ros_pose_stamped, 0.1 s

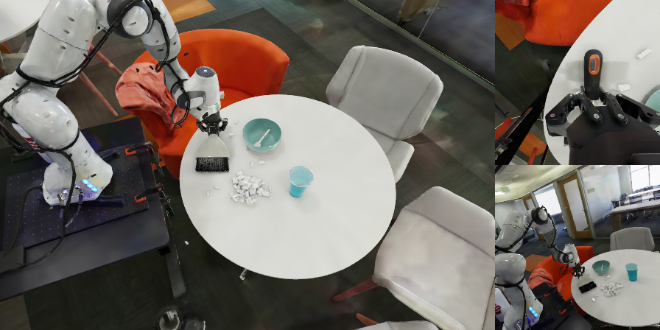R 486 166 18, 0 0 -100, 95 -31 0, 37. Camera 296 -700 1062, 22 52 -83, 93 -36 2
pose: {position: {x: 0.4856, y: 0.1656, z: 0.0184}, orientation: {x: 0.808, y: 0.589, z: -0.003, w: 0.001}}
gripper: {position: 0.0368}

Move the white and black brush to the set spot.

pose: {position: {x: 0.4896, y: 0.1682, z: 0.0181}, orientation: {x: 0.815, y: 0.579, z: -0.002, w: 0.000}}
gripper: {position: 0.0000}
